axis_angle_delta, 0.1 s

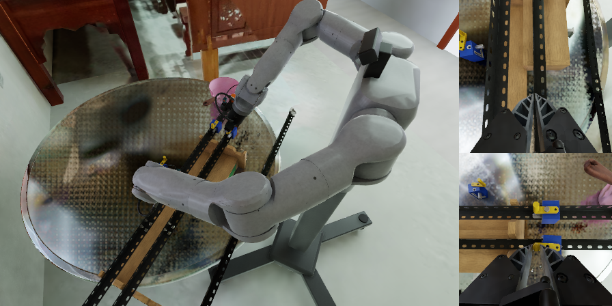R 446 -44 143, 35 -1 -94, -2 -100 0, 11. L 461 317 107, 0 -31 -95, -100 1 0, 2. Camera 120 640 940, 26 -56 -78, -91 -42 0

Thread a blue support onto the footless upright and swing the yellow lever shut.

right position: 0.2 0.0 0.1; rotation: -0.32 -0.95 -0.06 0.6; gripper: 2.4
left position: 0.0 0.0 0.0; rotation: -0.02 0.83 -0.56 0.1; gripper: 0.0
